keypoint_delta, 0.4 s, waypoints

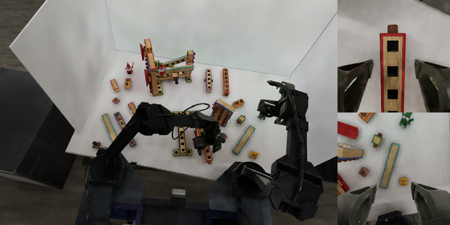R 422 737 394, 7 98 17, 92 0 -38, 55. L 194 948 322, 5 96 -27, -98 -1 -20, 61. Camera 996, 1 87 50, 100 -1 0

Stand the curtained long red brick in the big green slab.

R501501502498501500507500497 L501502502493499500502501501
